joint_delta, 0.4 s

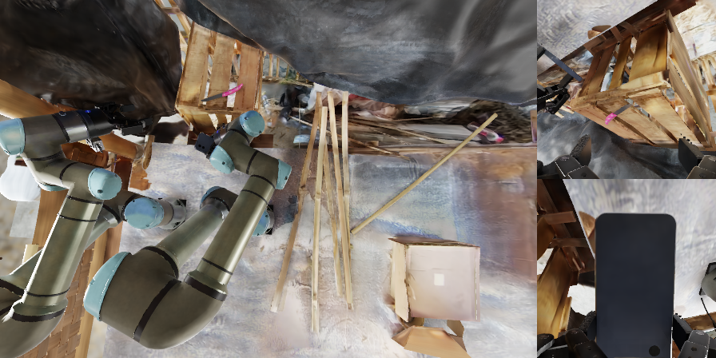R joints 68 -120 138 -91 -53 -105, 284 -8 177, -1 65 -76, -97 16 15, 76. L joints 77 -136 135 -134 -111 10, 332 172 347, 56 -49 -67, 56 82 -13, 87. Camera 36 -287 984, 15 4 -99, 6 -100 -3

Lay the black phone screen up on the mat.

R409601413817590104459 L528625652190245683500
